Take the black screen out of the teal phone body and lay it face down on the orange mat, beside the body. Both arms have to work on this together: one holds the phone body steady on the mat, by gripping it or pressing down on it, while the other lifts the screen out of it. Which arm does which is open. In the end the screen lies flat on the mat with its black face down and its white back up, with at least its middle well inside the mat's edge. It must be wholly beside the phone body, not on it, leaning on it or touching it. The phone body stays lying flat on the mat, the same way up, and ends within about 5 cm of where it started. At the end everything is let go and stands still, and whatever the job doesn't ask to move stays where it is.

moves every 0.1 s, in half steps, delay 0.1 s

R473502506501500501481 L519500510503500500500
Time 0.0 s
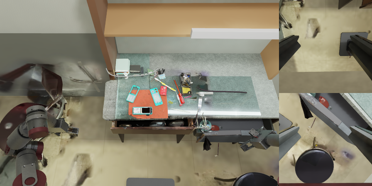C564 R634763314502596527578482560082e677719277 L399763319501600501600499497082e361717295

R444504510501502504481 L544500519504500499500
R400504520505500509467e431516576 L575500532510500499500e531478537
R373504526508500512478e413512586 L596500541513500499500e540470545
R362502529511498512467 L600498545513500499500
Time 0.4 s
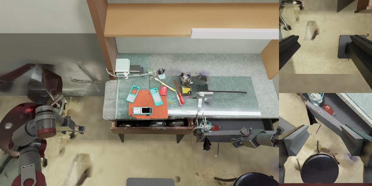C564 R620765317499595530581484557050e667722287 L409764324499600505600501498082e366715300

R361504528509498510479 L604498547514500498500
R358508525508498512472 L605500545514502498500
R358508525509500513482e400508544 L604500544511502498500e570480539
R361508525509502513485e403506533 L604502544511500498500e570476536
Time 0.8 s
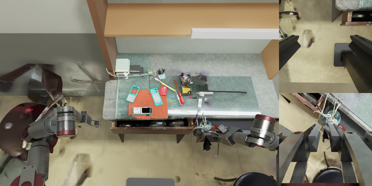C564 R592766323491593537583486555010e646726300 L428764333499599514600501499082e380713309

R364506525509500510500 L601500547513500499500
R361510522509502513500 L604504544513500499500
R361510522509502513500 L607504544513500499500
R364514522509502513500 L604506544513500499500
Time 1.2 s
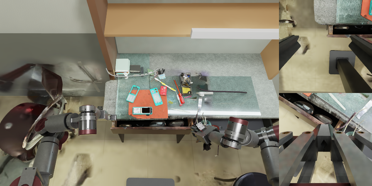C564 R565767330483588544585490551000e627728304 L448765343499597523600501500082e395709315

R364514522511502515500e411534472 L604506544513500499500
R364516519512502516500e412544458 L604510544513500499500
R363520515510504518500 L604512544513502499500
R365522517510504518500 L601516544513502499500
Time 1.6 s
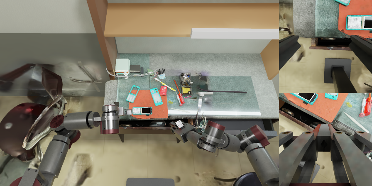C564 R537769337475581553587495548000e610733299 L468767353498595531600501502082e412707316

R366522518513504518500e429532448 L600518545511500498500
R367528517516504521500e434540435 L598524544511500498500
R366536513514506525500 L595530543513500499500
R387538512517506525500 L579538537510502499500
